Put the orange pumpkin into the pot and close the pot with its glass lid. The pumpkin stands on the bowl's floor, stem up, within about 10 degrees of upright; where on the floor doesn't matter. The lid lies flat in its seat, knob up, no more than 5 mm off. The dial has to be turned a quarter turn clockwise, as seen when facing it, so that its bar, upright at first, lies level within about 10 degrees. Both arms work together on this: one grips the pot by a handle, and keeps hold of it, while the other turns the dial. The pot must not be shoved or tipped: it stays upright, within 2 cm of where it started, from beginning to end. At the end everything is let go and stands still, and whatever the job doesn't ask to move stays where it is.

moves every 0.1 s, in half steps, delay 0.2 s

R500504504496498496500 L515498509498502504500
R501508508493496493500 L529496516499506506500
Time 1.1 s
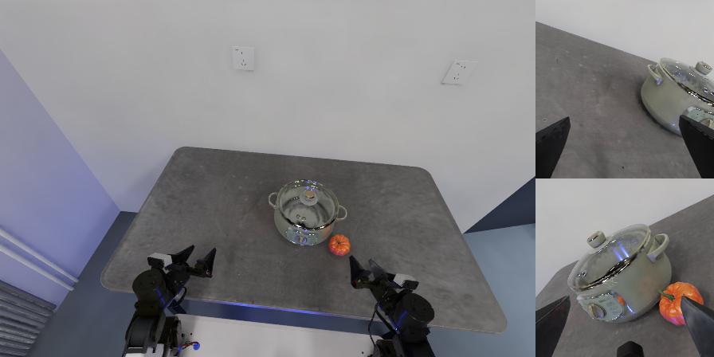C547 R573669325475517595583555512089 L455670333543521588585457469088

R504512518486488483500 L557484535499508514500
R504516524482484475500 L583476551500510518500
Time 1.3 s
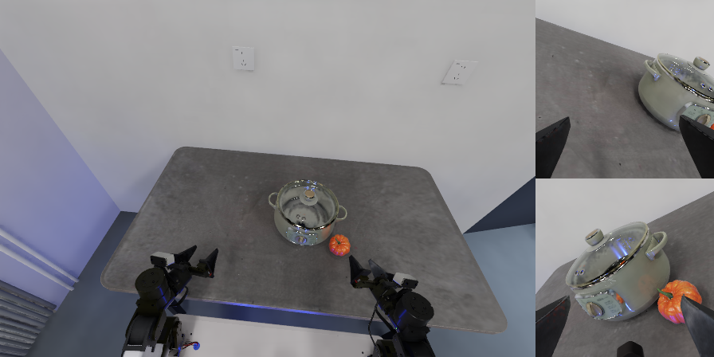C547 R573670326474520595583554511089 L458671333546524586584457467088

R500520528477480472500 L598470562502512522500
R501522530477478468500 L600468566502514522500
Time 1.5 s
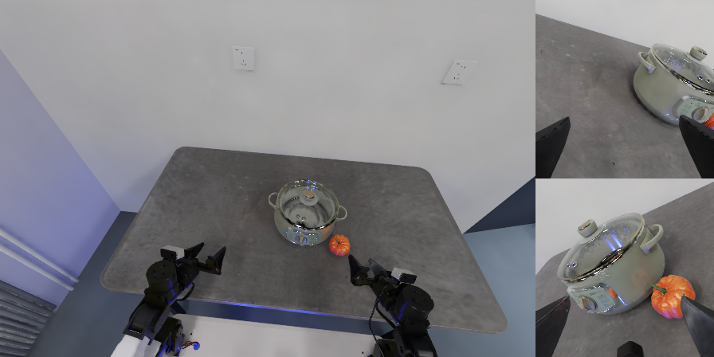C547 R574672328473527592586551510089 L465672337549529582585461464088

R503526530475478468500 L606466567502516522500
R504528528475478468500 L610472565500518524500
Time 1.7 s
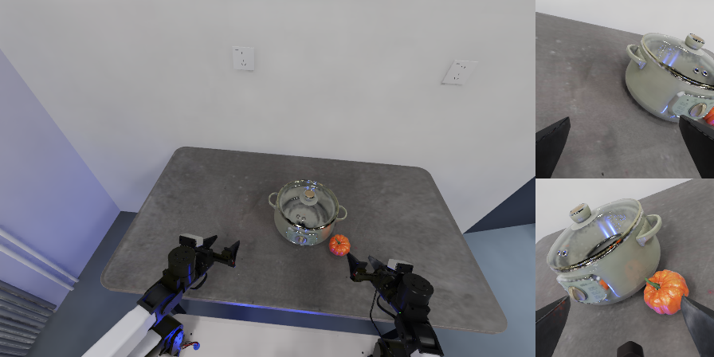C547 R574674331470537588589544511089 L475670342550535579585466460088

R504530528473478468500 L610476563498518524500
R504530526473478468500 L610480561496518526500
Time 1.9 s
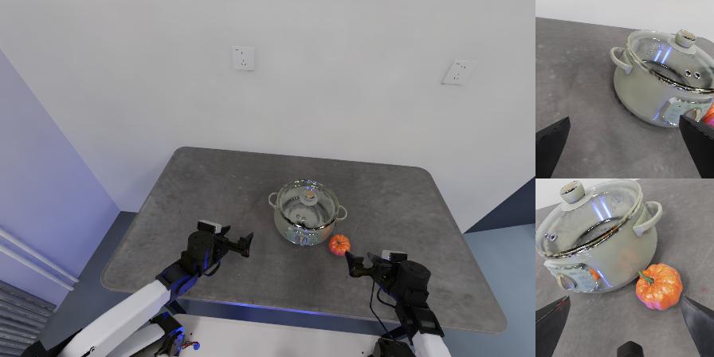C547 R575677333469548582592536514089 L485668349552540575585472456088

R506532524473480468500 L609486559494520527500
R504534522473480468500 L607492557494520529500
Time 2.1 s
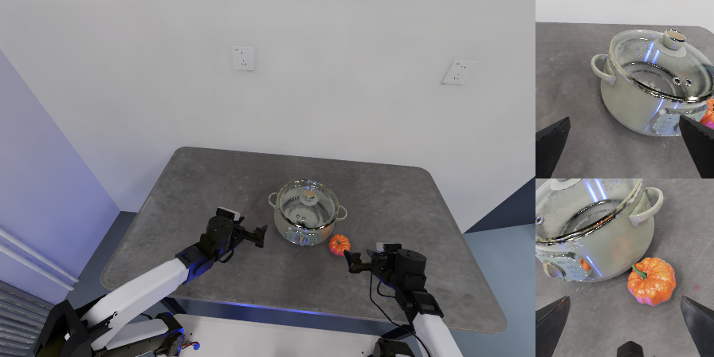C547 R576680336469558575594529517089 L496665355554544572584478451088

R502536522473480466500 L609494555492520529500
R500536520471480466500 L611496553492522529500
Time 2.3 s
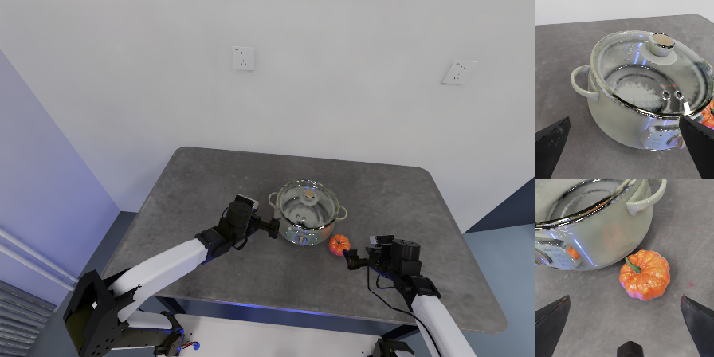C547 R576684339471570565596520521089 L510662363555551567582485445088

R499536516473482470500 L599504552492520527500
R501534514475482472500 L589514551492520527500
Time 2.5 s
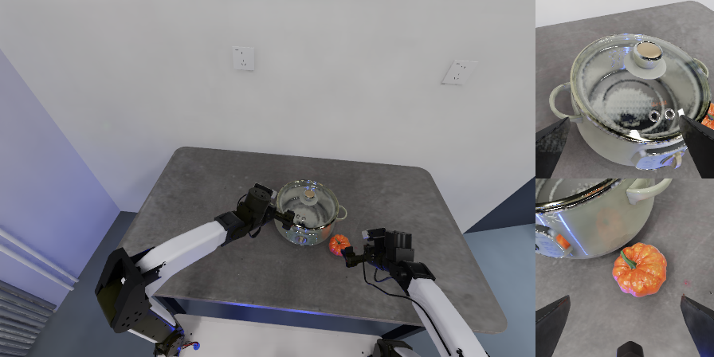C547 R576687342475579556596512526089 L521660369554556562579490440088

R501530508478486478500 L570522544492518523500
R499524506482488481500 L555526535492516521500
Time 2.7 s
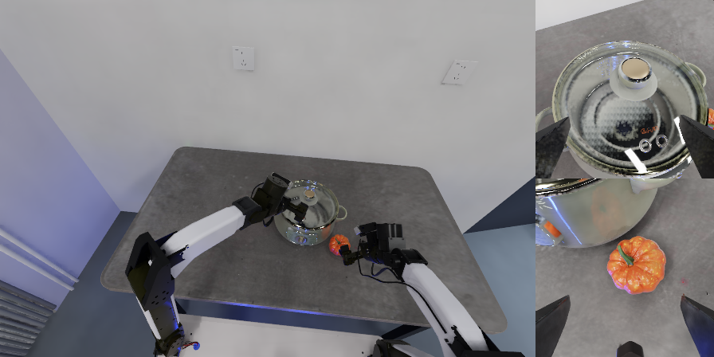C547 R576690343478583550595507530089 L527660374554560559577493437088

R498516502487492487500 L534526523493510515500
R500512502491494493500 L521524514497506510500
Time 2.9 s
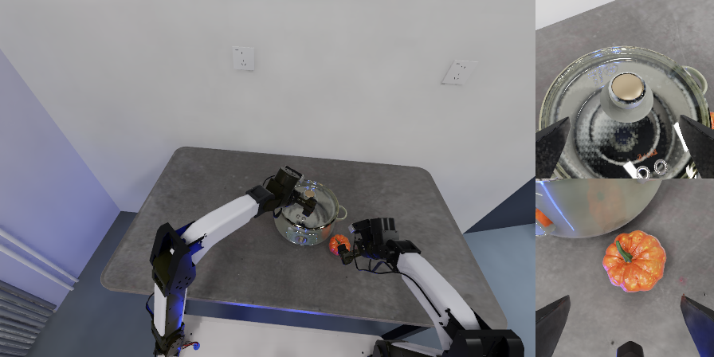C547 R576692344482588544594503534089 L534661378553564555574497433088

R500506500496498496500 L511518507499504506500
L506512503
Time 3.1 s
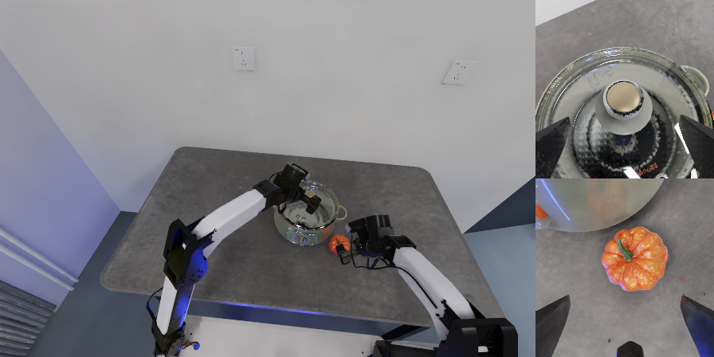C547 R576693344484590540593501536089 L537662380552567553573498431088

L504510502
L504512502
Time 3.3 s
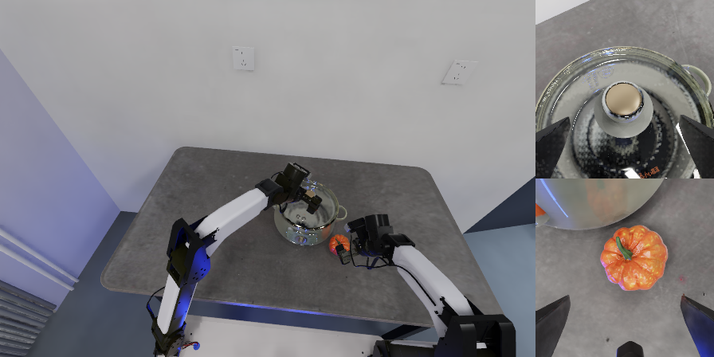C547 R576694344484591539593500537089 L537663381551568553572499431088

L504514502
L504514502
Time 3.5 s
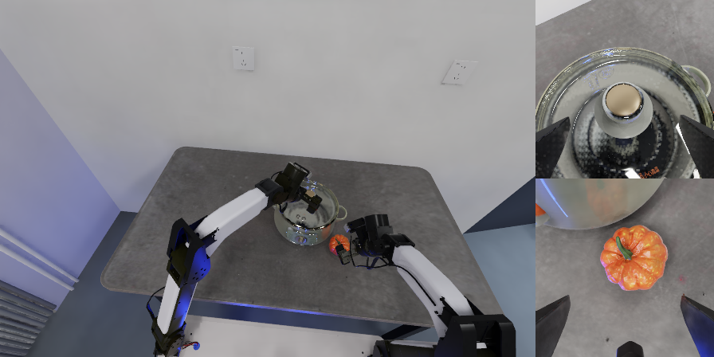C547 R576694344485591539593500537089 L537662381551568553572499431088

L502508502
hold
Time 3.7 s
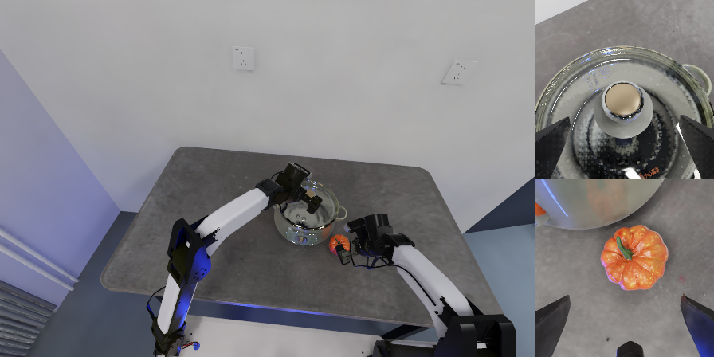C547 R576694344485591539593500537089 L538664381551568552572499431088

hold
hold
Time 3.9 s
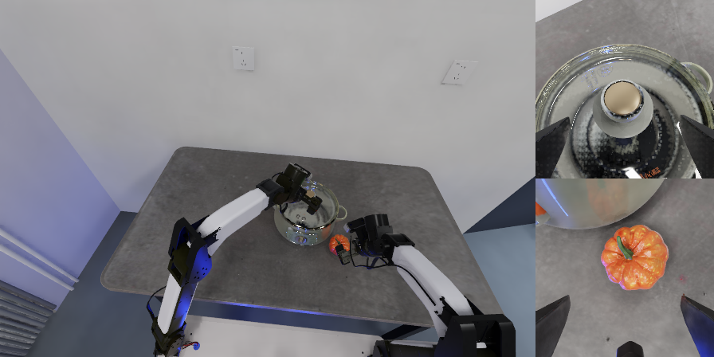C547 R576694344485591539593500537089 L538664381551568552572499430088

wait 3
R503508514506502503500 L505504506500500500475
R507516530514504505500 L509508511500500500475
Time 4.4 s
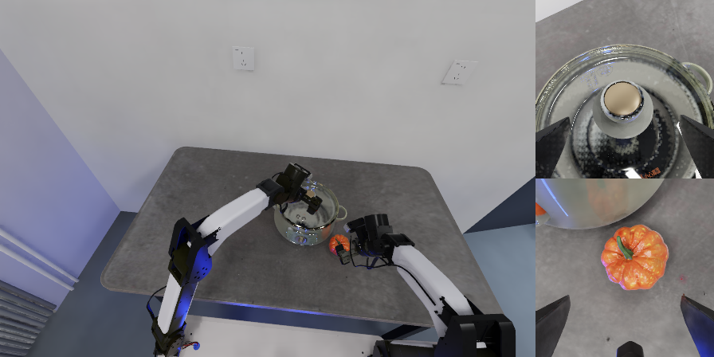C547 R576694344485591539593500537089 L538664381551568552572499430088

R503522534512502505500 L514516517498500502486
R499522534508502503500 L518518519
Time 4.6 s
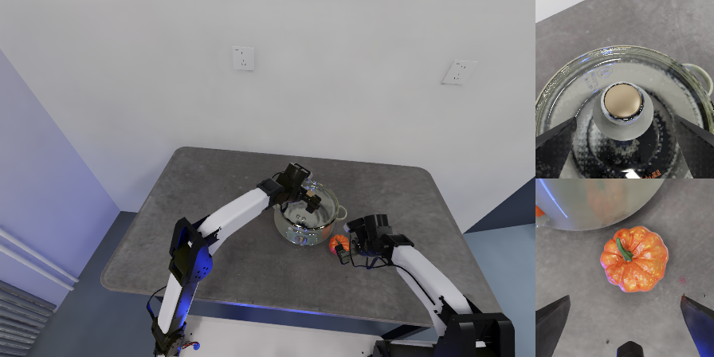C547 R576695345484590541593500536089 L538664382551568552572499430072

R494526527 L516518517
R494528521 L513518515
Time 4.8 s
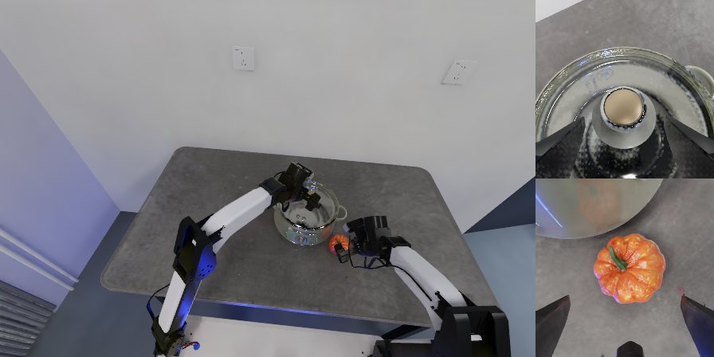C547 R576698348484589544593500536089 L540666384551569552572499430064

R492538525 L513516515
R491548531 L513516513
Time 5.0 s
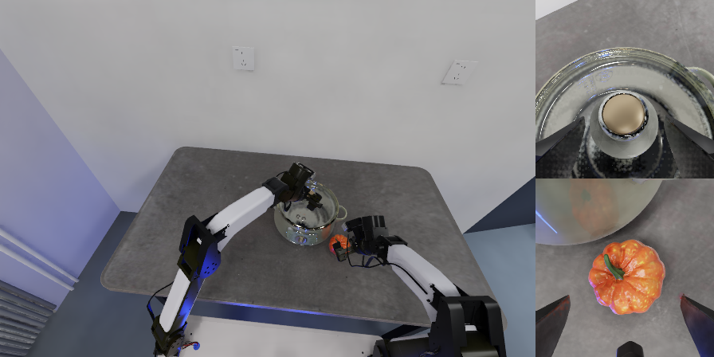C547 R576701351484588544594500535089 L542668385551569551572499430064

R490546529 L511514511
R492538527 L511512511
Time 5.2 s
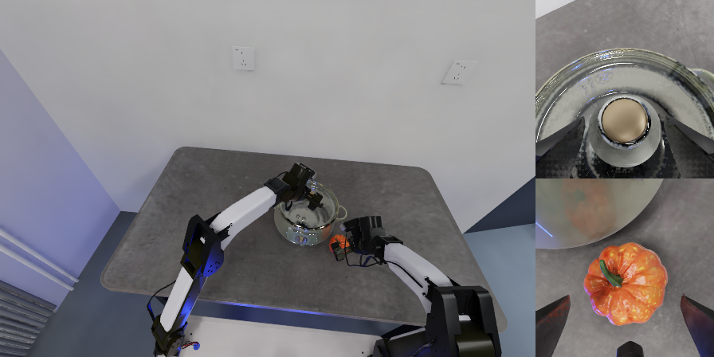C547 R575704352484588544594500535089 L543669386550570551572499430064

R494526521 L509506509
R497518512 L505504506
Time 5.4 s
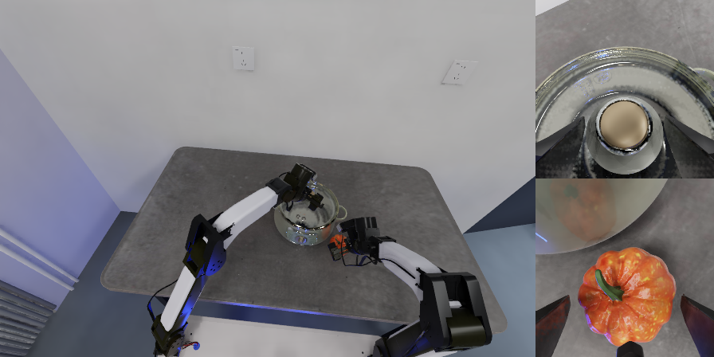C547 R575709355484588544594500535089 L543671387550570551572499430064

R499508506 L502500504
R500502504
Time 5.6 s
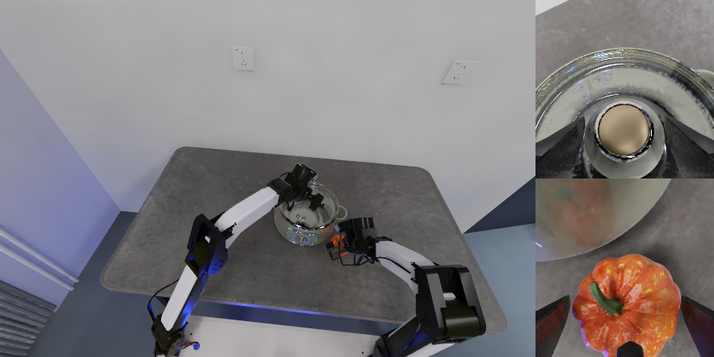C547 R574711356484588544594500535089 L544672388550570551572499430064

hold
hold
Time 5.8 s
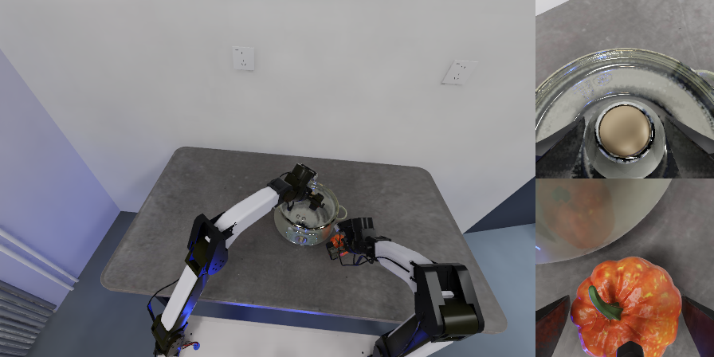C547 R574712357484588545594500534089 L544672388550570551572499430064

R500502502502500500460 L502500500502500498460
R500502500500500500460 L502498500502500498460
